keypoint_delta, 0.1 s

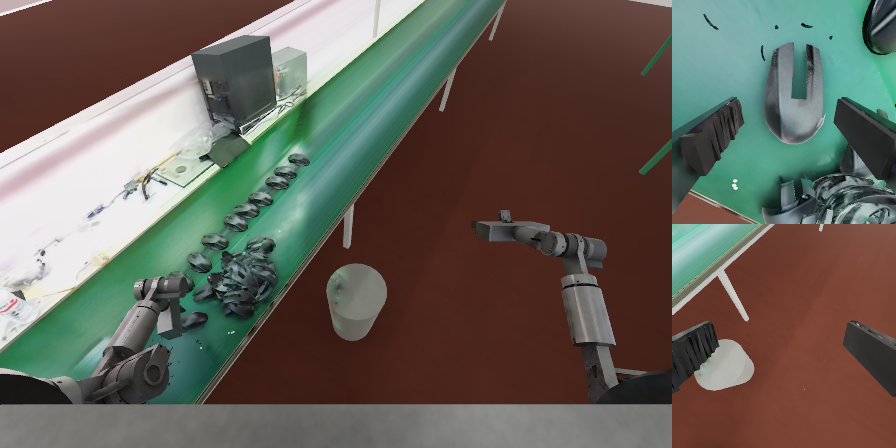R 507 816 636, -1 69 73, 100 0 1, 96. L -525 1092 419, -3 99 9, -34 -10 93, 67. Base. Camera 1153, 1 79 61, 100 -1 0

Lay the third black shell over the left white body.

R500500500504500500495500500 L506498511496500503501501496 B500500498
